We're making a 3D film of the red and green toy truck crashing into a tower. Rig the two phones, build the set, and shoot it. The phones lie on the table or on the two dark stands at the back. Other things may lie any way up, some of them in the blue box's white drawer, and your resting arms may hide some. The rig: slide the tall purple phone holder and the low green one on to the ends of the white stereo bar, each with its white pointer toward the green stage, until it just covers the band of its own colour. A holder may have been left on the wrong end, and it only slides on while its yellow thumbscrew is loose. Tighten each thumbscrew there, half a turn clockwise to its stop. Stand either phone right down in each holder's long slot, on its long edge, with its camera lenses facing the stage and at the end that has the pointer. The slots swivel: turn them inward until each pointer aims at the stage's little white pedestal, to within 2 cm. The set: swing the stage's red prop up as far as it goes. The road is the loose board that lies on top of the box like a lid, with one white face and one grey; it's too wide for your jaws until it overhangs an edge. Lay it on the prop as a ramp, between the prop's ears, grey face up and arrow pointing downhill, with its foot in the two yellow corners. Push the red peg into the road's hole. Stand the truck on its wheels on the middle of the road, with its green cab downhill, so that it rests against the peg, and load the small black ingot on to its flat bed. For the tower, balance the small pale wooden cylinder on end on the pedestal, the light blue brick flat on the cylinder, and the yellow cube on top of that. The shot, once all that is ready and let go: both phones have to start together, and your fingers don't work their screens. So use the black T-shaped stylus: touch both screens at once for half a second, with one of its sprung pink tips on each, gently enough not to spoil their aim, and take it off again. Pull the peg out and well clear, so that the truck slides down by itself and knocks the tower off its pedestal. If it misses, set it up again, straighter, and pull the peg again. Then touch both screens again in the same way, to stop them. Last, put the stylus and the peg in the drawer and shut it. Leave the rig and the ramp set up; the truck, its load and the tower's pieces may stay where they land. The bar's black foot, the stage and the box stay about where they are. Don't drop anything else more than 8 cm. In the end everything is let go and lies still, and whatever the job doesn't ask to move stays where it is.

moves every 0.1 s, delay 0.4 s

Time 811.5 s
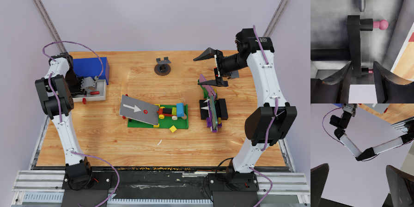C559 R538659382425564516513539409090 L389734406499600497507497400030

L516457473513481492510
L517465474514478490510
L515473480515477489507
L514478486516476489500
L513482493516475489500
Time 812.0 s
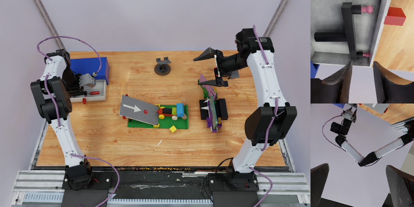C559 R538659382425564516513539409090 L392721400501600505518505402033

L513484498517475488500
L512486501517475488500
L511487503518475488500
L511488504518475488500
L510488506518475488500
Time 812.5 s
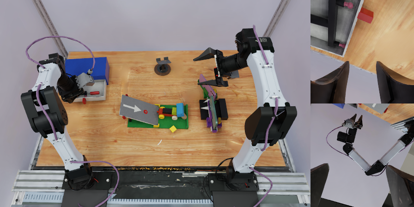C559 R538659382425564516513539409090 L397715389508598520549513414039

L510488507519475489500
L509487508519475489500
L508487509519475489500
L507486511520475489500
L506487513520475489500
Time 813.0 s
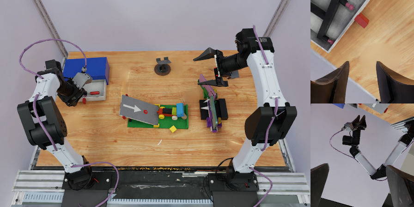C559 R538659382425564516513539409090 L400715386511593534572516432039

L505487513521475489500
L504487518522475489500
L502486521523475490500
L500488527523475490500
L497490531524474491500
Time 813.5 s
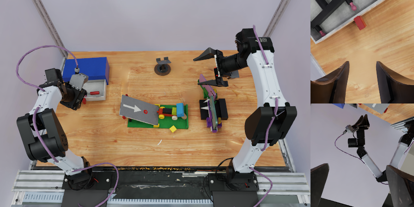C559 R538659382425564516513539409090 L404716383507586551592514463039

L497497531520478493500
L498500529517482495500
L498500527514486496500
L498500523511490498500
L498501518508493499500
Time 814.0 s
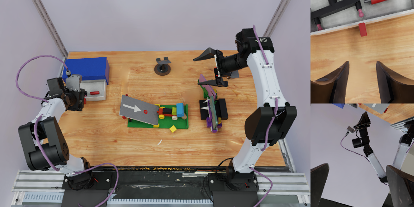C559 R538659382425564516513539409090 L405720385501577564599506491039

L499500515506495500500
L499500514505496501500
L500502512504497501500
L500503510504498501500
L500503509503498501500
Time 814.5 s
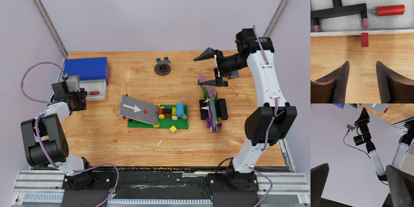C559 R538659382425564516513539409090 L405723389497573568600501504039

L500501510504498501500
L499497511504499502500
L499495511505499502500
L499494510505500502500
L499494510505500503500
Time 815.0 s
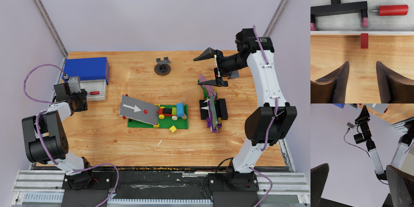C559 R538659382425564516513539409090 L405727389496574567600499507039

L499494510504500503500
L500495508504500502500
L499496506503500502500
L498497504
L499499502
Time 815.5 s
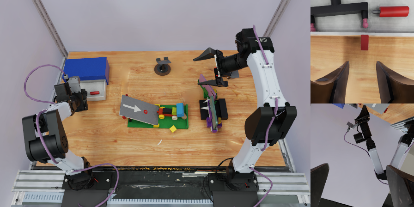C559 R538659382425564516513539409090 L406727390495573569600500507039

hold
hold
L501501498
L501501498
L501501498
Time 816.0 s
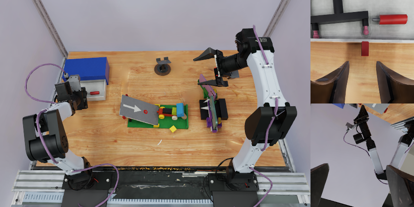C559 R538659382425564516513539409090 L405725392494570571600501507039

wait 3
L500504508501500500500
L499507517502500500500
L499509526503500500500
L498506533506500500500
L496491544512499501500
L493479554517499501500
L493475559519499502500
L493476561520499501500
L494480559518499501500
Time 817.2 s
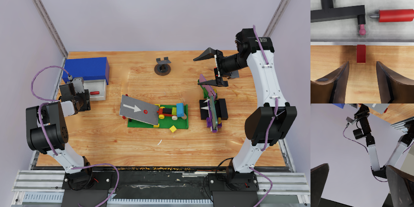C559 R538659382425564516513539409090 L406734396495572569600500506039

L494480556517499501500
L495480547514499501500
L496483539512499501500
L496485534510499501500
L496485532509500500500
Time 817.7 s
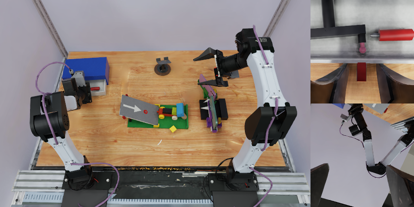C559 R538659382425564516513539409090 L405734410495564576600500506039

L496485530508500500500
L497485527507500500500
L497485525506499500500
L497485522506499500500
L497485522506499500500
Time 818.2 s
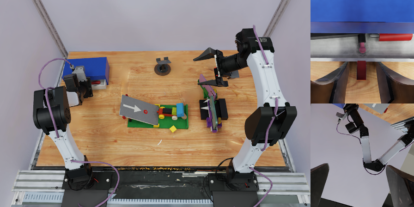C559 R538659382425564516513539409090 L405734418495560580600500506039

L497484521506500501500
L498484520506500501500
L498484518505500501500
L498484516505500501500
L498484516505500500500
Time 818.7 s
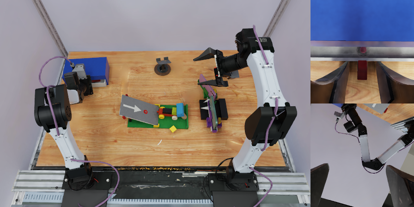C559 R538659382425564516513539409090 L404734421495559581600500507039

L498485515506500500500
L498484515506500500500
L498485514505500500500
L498487511505500500500
L499491507504500500500
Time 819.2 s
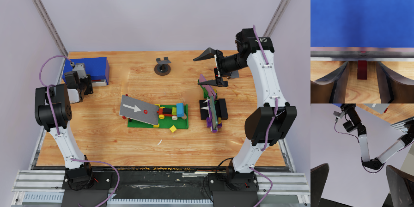C559 R538659382425564516513539409090 L404734422494559581600500507039

L500495504
L500495504
L501497493500500500500
L503498482497500499500
L504498468492500498540
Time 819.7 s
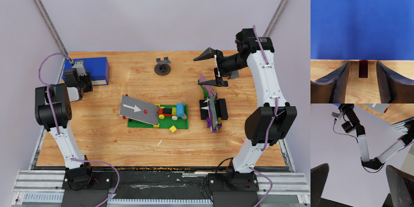C559 R538659382425564516513539409090 L404732425494557582600500507039

L506497453487500498540
L506486448484500498539
L505478447483500498514
L503469456486500498509
L500463463488500499500
L497464475492500500500
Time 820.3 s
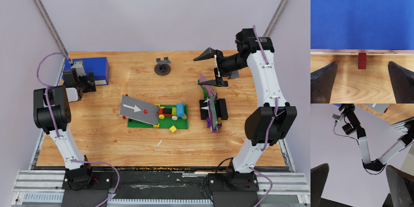C559 R538659382425564516513539409090 L405727420495559580600500507082

L496468482495500501500
L496485483495500501500
L496500482493500500500
L496507482493500500500
L496506484494500501500
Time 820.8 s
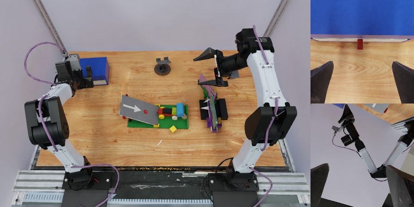C559 R538659382425564516513539409090 L406708414495562579600500507090

L496504487495500501500
L495503487496500501500
L496502489497500501500
L497500492
L499502495
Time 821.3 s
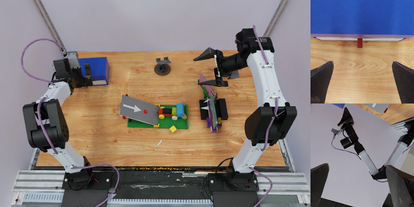C559 R538659382425564516513539409090 L406708412495565576600499507090

L500505496
L501507497
L501507497
L501506498
L501505498
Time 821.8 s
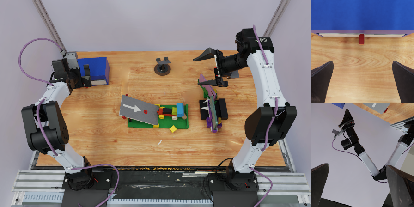C559 R538659382425564516513539409090 L405707411495565576600501506090

L501503499
L500502500
hold
hold
hold
